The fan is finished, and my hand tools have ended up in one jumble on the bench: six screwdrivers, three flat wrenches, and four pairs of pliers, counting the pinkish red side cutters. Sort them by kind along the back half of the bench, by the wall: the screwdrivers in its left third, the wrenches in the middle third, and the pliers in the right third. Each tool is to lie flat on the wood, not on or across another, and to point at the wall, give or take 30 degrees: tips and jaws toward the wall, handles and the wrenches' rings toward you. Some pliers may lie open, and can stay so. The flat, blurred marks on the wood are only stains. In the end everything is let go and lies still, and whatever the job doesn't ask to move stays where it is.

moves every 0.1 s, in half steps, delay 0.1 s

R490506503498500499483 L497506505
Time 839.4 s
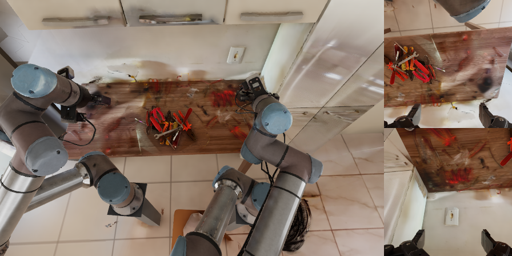C559 R567660394507556582400500509088 L412656377501588548400497506088

R483512507495498497483 L496514509498500499500
R444538521486496493483 L486544533492500494500
R410560534477492490490 L479574555487500491500
R368584549465488486491 L468610583480500487500
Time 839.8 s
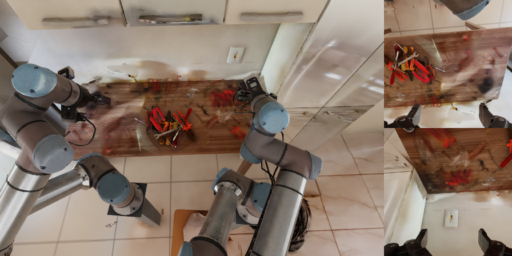C559 R563663396507560580400502508070 L412658378502589546400499506088

R340600559460486484500 L457636602477500483500
R319614565456484483500 L448656617475500482500
R307620568454482481500 L442666623474498480500
R303624569452480482500 L439670628472498481500
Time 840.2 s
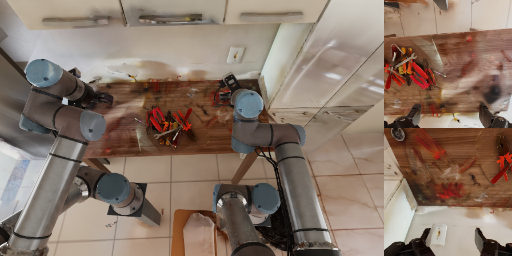C559 R548673402507571570400507502071 L408672389507592539400505506088

R301626569452478482500 L439670630470498479500
R301628567450478482500 L436658639467498478500
R301630567450478484500 L433648646465498476500
R301630567449476487500 L430630659462498475500
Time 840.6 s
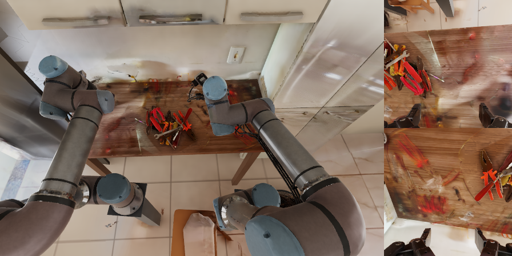C559 R524688410507583555401514491071 L401692405514595527401514504088

R301630567449476487500 L428620666462498475500
R301630569449476489500 L429608662462498475500
R301630567450474491500 L433600654463498477500
R303630567448474493500 L447578620470498481500
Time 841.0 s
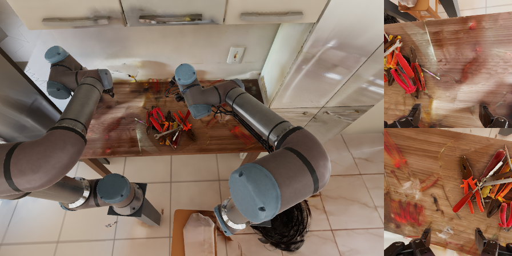C559 R501703419507593537404516478071 L393706424524596512403524500088

R303630567449474495500 L460558589478500487500
R303630567449474495500 L475538554487500491500
R303630567450474497500 L485522531493500496500
R312624564452474498500 L492512517
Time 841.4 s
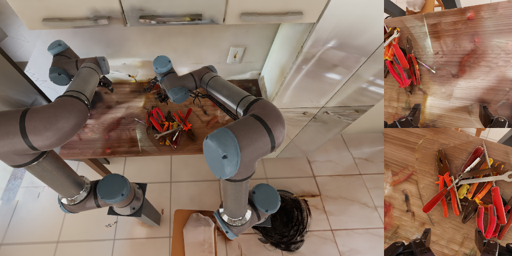C559 R477719427507598517407512465071 L388713436530595502405530497088

R320618562452474500500 L496506507
R358594548463480500500 L499504502
R393572534471484499500
R433546520482490501500
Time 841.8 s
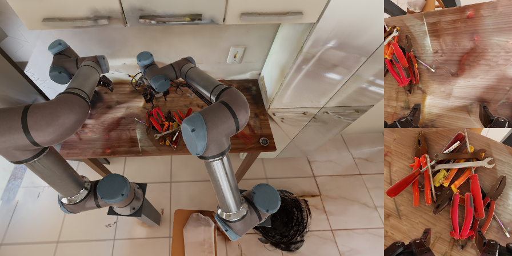C559 R456732435506600499411505454071 L387714438531595501405531497088

R461528510490494501500
R479514506
R488508503
R494504502
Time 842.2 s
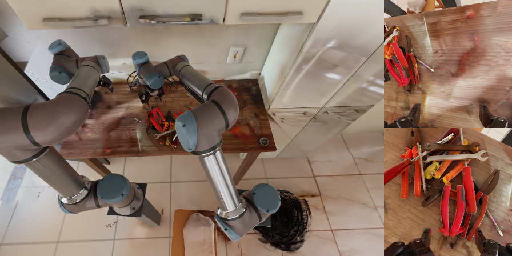C559 R450737437506600493413502451071 L387715438531595501405531497088

R496502501
hold
hold
hold
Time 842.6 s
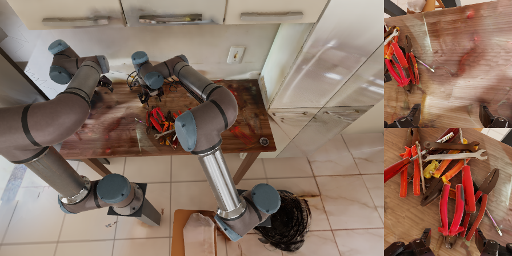C559 R449737437506600493413502451071 L387715438531595501405531497088

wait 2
R501506498
R501512498
R503538497
R505564495500502500500
R507586494
R506600492
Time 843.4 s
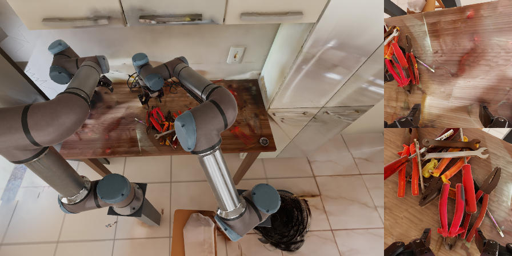C559 R449742437506600493413502451071 L387715438531595501405531497088

R506594492
R506584492
R506568492
R507554494
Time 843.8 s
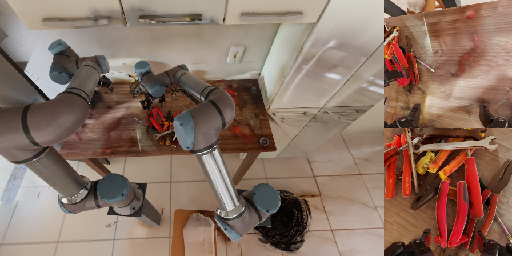C559 R450752436506600493413502451071 L387715438531595501405531497088

R505538495
R505528497
R504518499
R502512499
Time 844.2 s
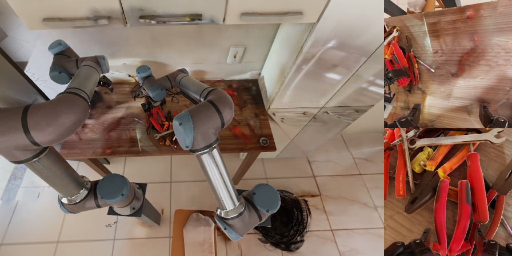C559 R450756435506600493413502451071 L387715438531595501405531497088

R502508501499502498487
R502504501499502498487
R502502501499502498460
R501500504500502500460
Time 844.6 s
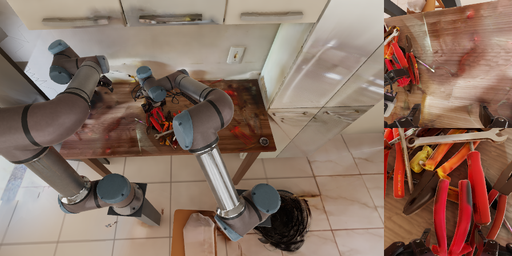C559 R450757435506600493413502452068 L387715438531595501405531497088

R501500502500500500460
R499500502500500500460
R499496502500500500460
R501494502500500500460
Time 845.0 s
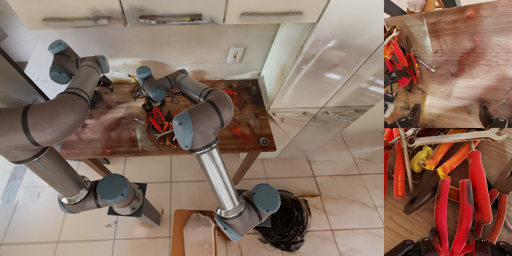C559 R450757436507600493412502452054 L387715438531595501405531497088

R500476500500500500460
R500460500
R500424500
R501390502
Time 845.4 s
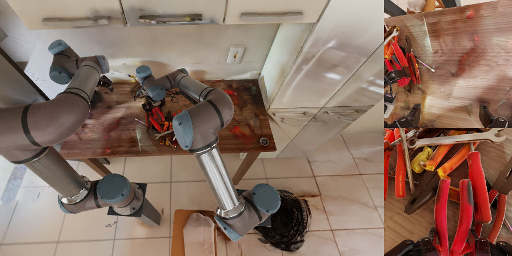C559 R450755436507599492412502452054 L387715438531595501405531497088

R515372517509508502490
R529364530517516502490
R561380560535534507490
R587398587548550510490
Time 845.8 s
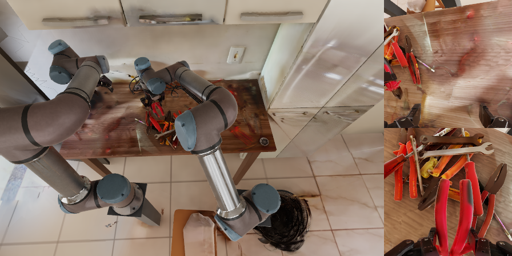C559 R452740438506600497410504456054 L387715438531595501405531497088

R588426582546548511490
R577448573540542510490
R554466548527528509490
R534480528518518506490
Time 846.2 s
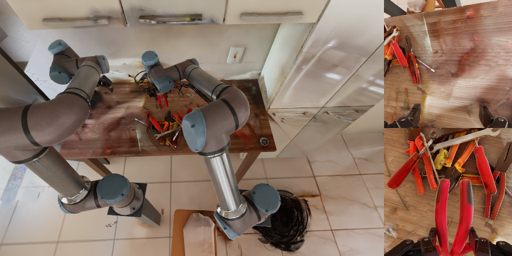C559 R461733447503599512404506473054 L387715438531595501405531497088

R518488514509510504490
R510494506504504501490
R505496503
R502496501
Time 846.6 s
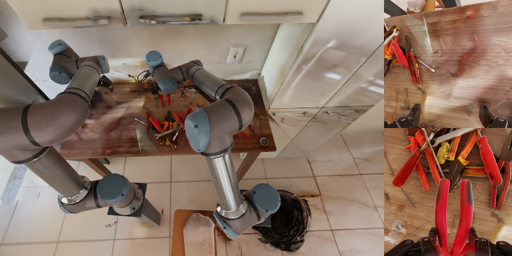C559 R464731450502598517402506479054 L387715438531595501405531497088

hold
hold
hold
hold
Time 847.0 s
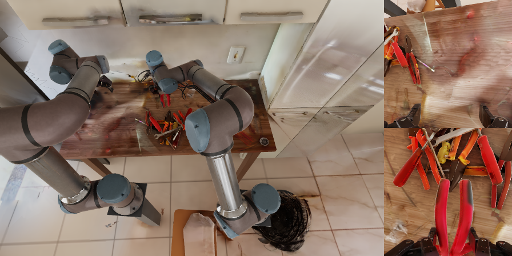C559 R464731450502598518402506479054 L387715438531595501405531497088

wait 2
R508502500
R519502501
R560506509502502501490
R600508517505504503490
R645512526507506502490
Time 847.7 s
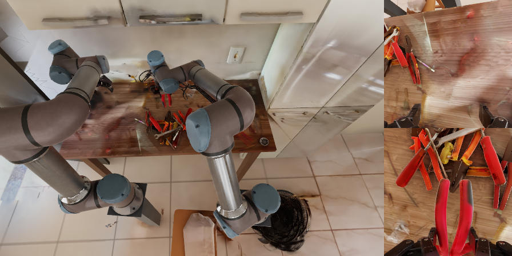C559 R469731450502598518402506479054 L387715438531595501405531497088

R680516531507508504490
R701518534507508504490
R714518534507510504490
R720518535509510504490
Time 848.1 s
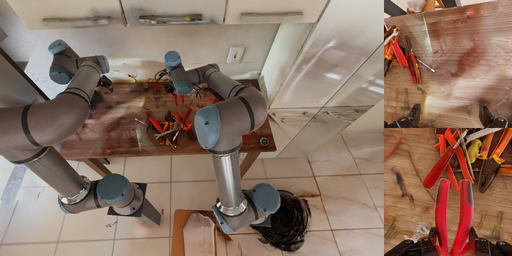C559 R487733454501598521402505482054 L387715438531595501405531497088

R722518534509510504490
R725518536509510504490 L508502500502506499460
R725518536509508504490 L516504498502512499460
R725518536509508504490 L555512490508542500460
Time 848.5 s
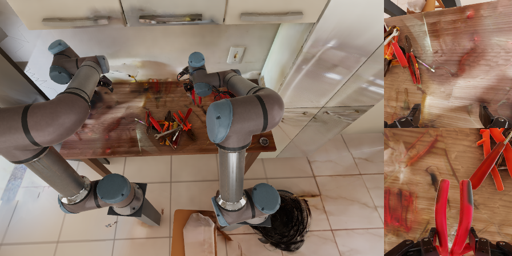C559 R517735459501597524401504486054 L388715438531595501405531498088

R725518536509508504490 L590522480515568500490
R725518536509508504490 L629528472521598501460
R725518536507510504490 L659536466525620500460
R725520536507510504490 L676540462528634497467
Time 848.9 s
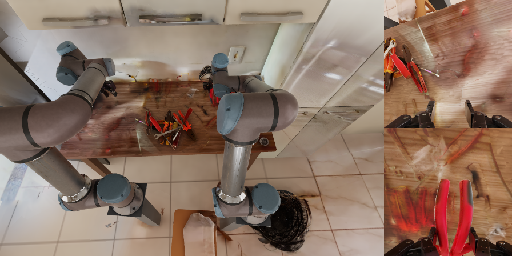C559 R541737463500596528401503489054 L397717436530595498407530522049

R727520535507510504490 L688542459530642494469
R725520536509508504490 L693544457529646492476
R724524534509508504490 L695544456530648490488
R700536530507508504490 L695544456529648486500
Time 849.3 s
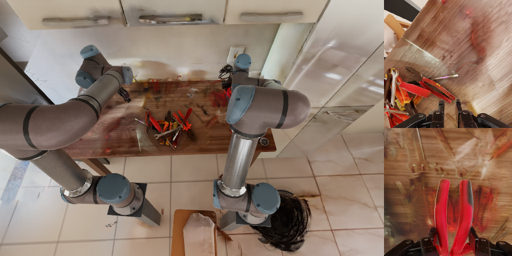C559 R571739468500595531400502494054 L422723431529595491442525577017

R677548528507506504490 L695544456529648484500
R629574520505506503490 L697544456528648480500
R587594514 L697544454527648478500
R550600509 L697546454527648476500
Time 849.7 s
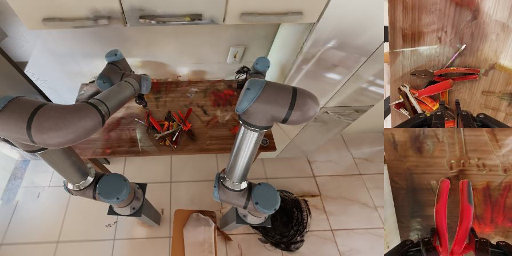C559 R591745471499594534400500496054 L446728426528595485500516599017

R526602504 L697546454526648474500
R513586501 L687544457524640475500
R506570500 L677542459524632473500
R502548499 L640534467517604479500
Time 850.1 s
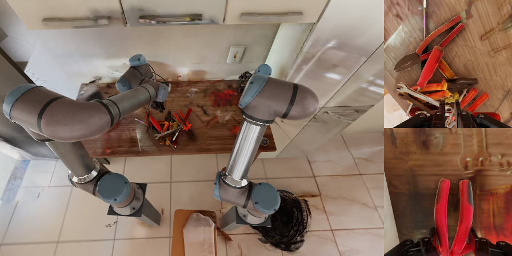C559 R594755471499594534400500497054 L466732422527594479552505586017

R500534500 L605524476514578482500
R499522498498500501514 L566516485508548490500
R499516498498500501514 L539510492504528493500
R499510498498500501514 L519504495503514495500
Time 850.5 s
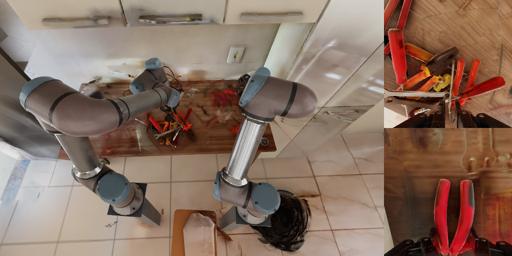C559 R594760471499594534400500497054 L481736418525593475580495560017

R499508498500500500514 L510502497501508498500
R500506500500500500514 L504500499
R500506500
R500504500
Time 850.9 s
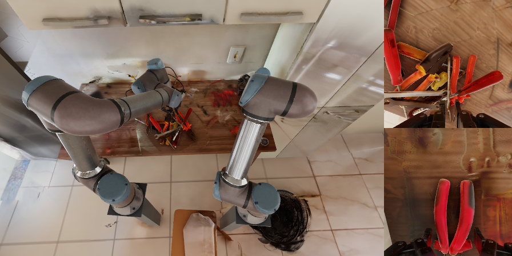C559 R594760471499594534400500497068 L482736418526593475581493558017

R499504498
hold
hold
hold
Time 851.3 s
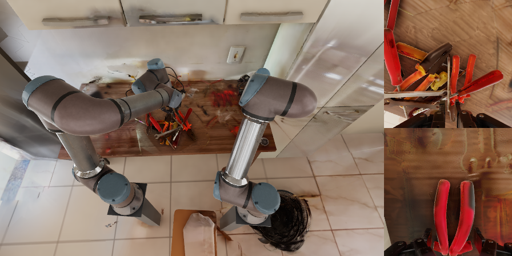C559 R594761471499594534400500497068 L482736418525593475582493558017

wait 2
R501492502 L502508499
R501486502 L503514497
R498456499 L510540489
R496426499499500502500 L516562481
R475396482495498505500 L521580476
R453376465490498509500 L524590473
R419368437481496515500 L520580474
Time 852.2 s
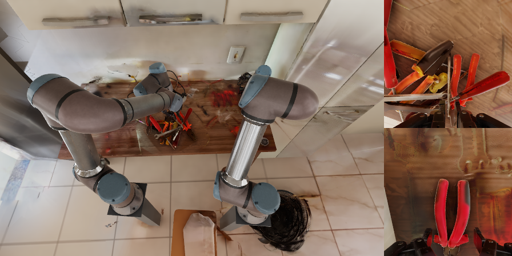C559 R593752470498595532400499497068 L484744416525593475581493558017

R390366413475496521500 L517566477
R368368394470496527500 L512546482
R355372383466494530500 L509532487
R347376375466494530500 L504518493
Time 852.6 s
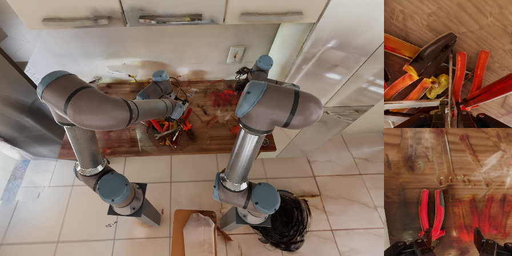C559 R582739461490597524401491496068 L485751414525593475581493558017

R344378372465494530500 L503512497
R349386376466494530500 L502506499500498500493
R357392383468496527500 L502504501500498500493
R387414408475496521500 L501502502500500500483
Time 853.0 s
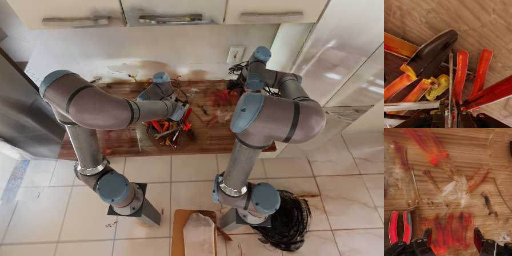C559 R561723444476597507403476496068 L486752413526593475581493558017

R416434431481498515500 L501500502500500500483
R448456458488498509500 L499500502500500500488
R469472477493498506500 L499498502500500500490
R484484488 L500498500500500500495
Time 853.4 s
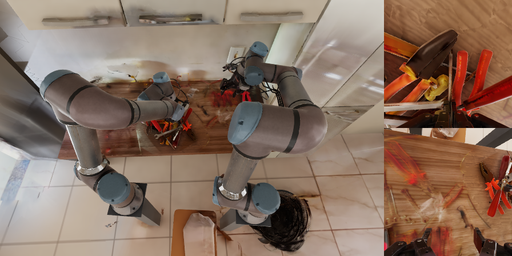C559 R552717436470595499405470497068 L486752413525593475581493558005

R493490496 L500496500
R496492499 L503482495
R496494501 L504468493
R498494501 L506430492
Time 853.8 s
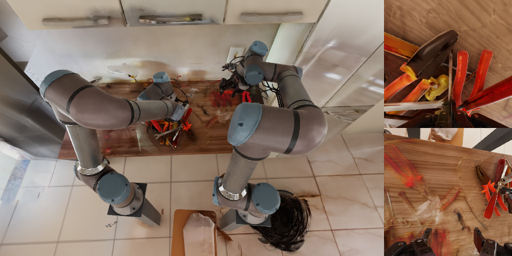C559 R551716435469595498405469497068 L486752413525593475581494558005

R498496501 L508400492
L502376499499496502496
L496360507499492504496
L490382515497488505496
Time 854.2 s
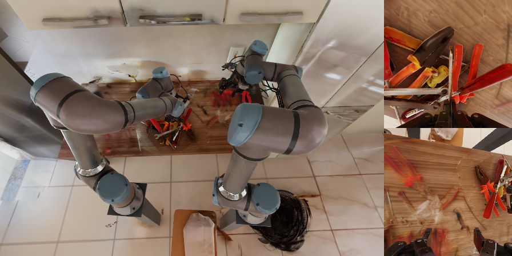C559 R551715435469595498405469497068 L487742413525593475581494558005

L485406521497486505496
L486438518499488504496
L491464513499492502496
L494480508
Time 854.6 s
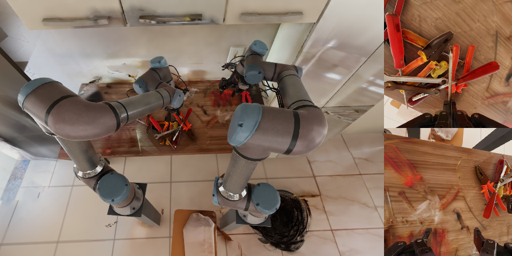C559 R551715435469595499405469497068 L485729415525594475578497563005

L497490505
L499494502
L501496502
hold
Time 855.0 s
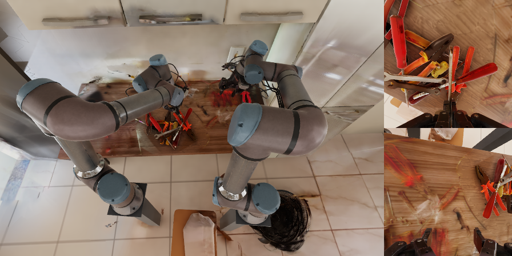C559 R551715436469595499405469497068 L485728415524594475577497564005

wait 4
L495502505501492502496
L493504512499486502496
L477512539494456508496
L461518564489428511496
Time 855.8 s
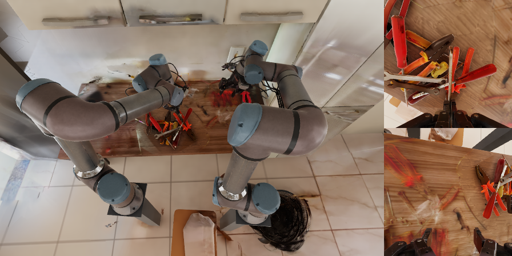C559 R551715435469595499405469497068 L484728416525594476574497567005

L445526591483398515496
L434532611477376516496
L428534625473364515496
L425536630469356515496
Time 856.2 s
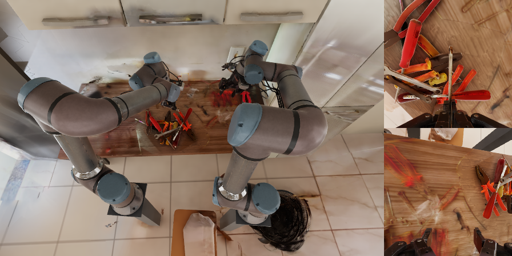C559 R551715435469595499405469497068 L478731427529594481539507592005

L422538635466352511496
L420538635463350510496
L420538637462350506496
L420538637460350504496
